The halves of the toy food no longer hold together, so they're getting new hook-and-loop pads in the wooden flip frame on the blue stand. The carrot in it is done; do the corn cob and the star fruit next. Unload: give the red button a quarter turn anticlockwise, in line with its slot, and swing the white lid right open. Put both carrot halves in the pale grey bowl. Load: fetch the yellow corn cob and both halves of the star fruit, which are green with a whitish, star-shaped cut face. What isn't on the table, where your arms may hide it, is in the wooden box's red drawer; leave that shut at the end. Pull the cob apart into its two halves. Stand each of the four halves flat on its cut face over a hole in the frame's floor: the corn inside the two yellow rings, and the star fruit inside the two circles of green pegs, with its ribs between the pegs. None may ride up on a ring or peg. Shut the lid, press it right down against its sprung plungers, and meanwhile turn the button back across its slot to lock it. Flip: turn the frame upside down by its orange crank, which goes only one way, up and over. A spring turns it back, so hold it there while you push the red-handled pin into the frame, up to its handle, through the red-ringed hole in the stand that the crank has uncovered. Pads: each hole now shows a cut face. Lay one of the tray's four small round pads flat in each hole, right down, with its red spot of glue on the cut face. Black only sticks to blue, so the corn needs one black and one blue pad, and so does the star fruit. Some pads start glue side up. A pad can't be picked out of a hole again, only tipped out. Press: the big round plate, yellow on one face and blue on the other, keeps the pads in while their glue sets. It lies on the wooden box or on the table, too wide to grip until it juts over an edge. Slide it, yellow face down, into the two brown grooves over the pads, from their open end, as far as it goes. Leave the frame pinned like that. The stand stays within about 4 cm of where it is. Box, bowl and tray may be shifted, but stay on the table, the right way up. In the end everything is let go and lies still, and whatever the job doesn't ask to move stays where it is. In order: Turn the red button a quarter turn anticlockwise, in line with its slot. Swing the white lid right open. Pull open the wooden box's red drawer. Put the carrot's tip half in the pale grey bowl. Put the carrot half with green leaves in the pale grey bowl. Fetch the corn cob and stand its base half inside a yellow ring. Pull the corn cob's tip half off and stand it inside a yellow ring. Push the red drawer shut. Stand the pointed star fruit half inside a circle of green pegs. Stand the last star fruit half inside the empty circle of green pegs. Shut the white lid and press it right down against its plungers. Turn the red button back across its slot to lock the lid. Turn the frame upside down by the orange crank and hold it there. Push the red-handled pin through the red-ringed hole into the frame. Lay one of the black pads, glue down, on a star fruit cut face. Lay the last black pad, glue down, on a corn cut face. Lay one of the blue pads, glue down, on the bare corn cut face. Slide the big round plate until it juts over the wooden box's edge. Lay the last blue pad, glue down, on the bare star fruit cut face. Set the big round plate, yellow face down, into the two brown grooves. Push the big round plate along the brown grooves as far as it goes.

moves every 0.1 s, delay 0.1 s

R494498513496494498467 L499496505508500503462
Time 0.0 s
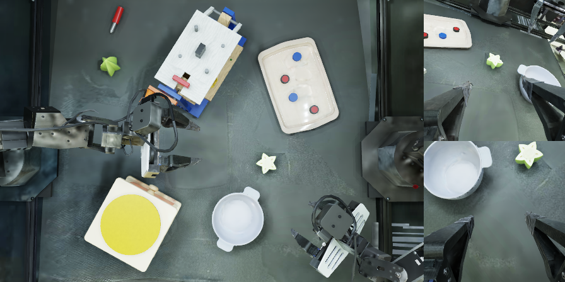C586 R552688221446579529563515576064 L498678259593535492506465407063

R488497527491488496467 L498493510517499507462
R484495536491487500480 L498485515524500511476
R484494536493488504500 L499478517526501513494
R486494531495487506500 L499480518523501514500
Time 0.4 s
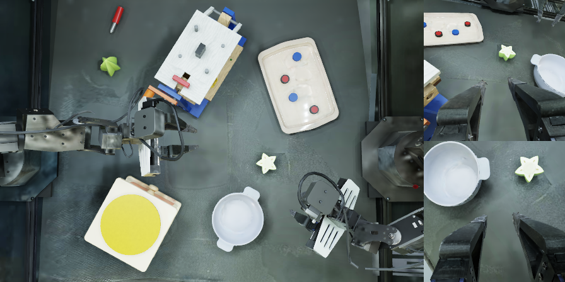C586 R548687229445582515551519584031 L496678263588547501509484402026

R486495531496487507500 L500480517521502513500
R485494533500488510500 L500480519520504517500
R484494533504489513500 L498479521519504521500
R487494526505492512500 L498481520512503521500
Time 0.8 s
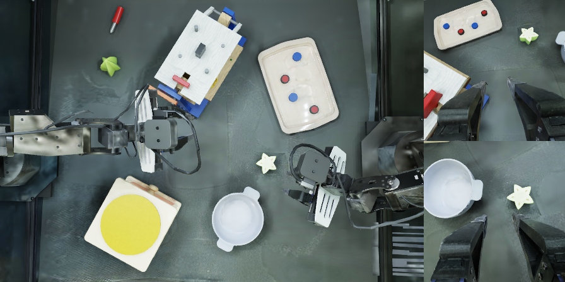C586 R543685241436577504533522592031 L495674269576563514505516401025

R490495520504494510500 L498482519509503520500
R491495517504494509500 L498487518508504519500
R491496517504494508500 L498487520508504519500
R485494531514491514500 L496486527505508527500
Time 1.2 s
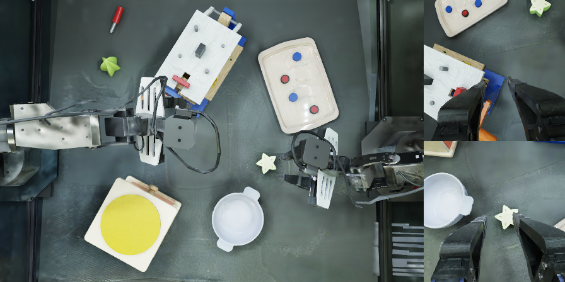C586 R539684249427569503521518596031 L493671275558579519493528404025

R478491544524489519500 L494485533503512534500
R480492542525491517500 L492486536496515536500
R485494534521497513500 L492487534491517535500
R488495527517499511500 L493490528489515528500
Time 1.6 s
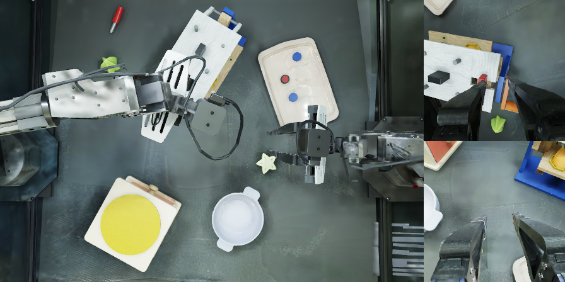C586 R533682262416553508505492600031 L490668284523597513463520409025

R489495527516499510500 L494492523488513521500
R486493536526499510500 L498492513492507510500
R483493541535499509500 L499492507497502503500
R483492543539501508500 L501492503
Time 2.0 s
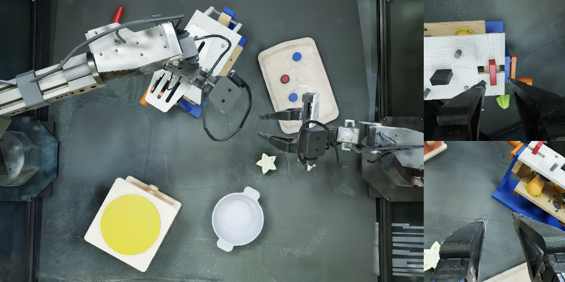C586 R528681272410539517502463593031 L488668291499600499448499414025

R483491545540504507500 L502492502
R482489544541506505500 L502492502
R483488542541507503500 L502492502
R485488540539509502500 L501494502
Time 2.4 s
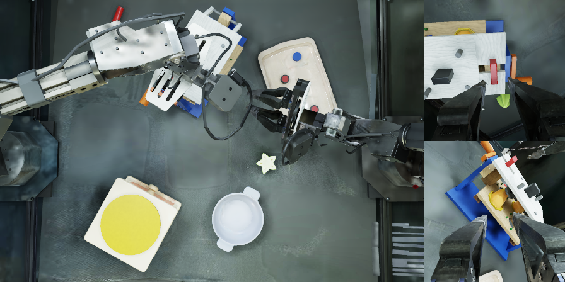C586 R522679285408521534504421561031 L488668291499600499448499414025

R487487539538511501500 L500495502
R490488532531510501500 L500496501
R492490527525510501500 L500496501
R496493518514507501500 L499497501
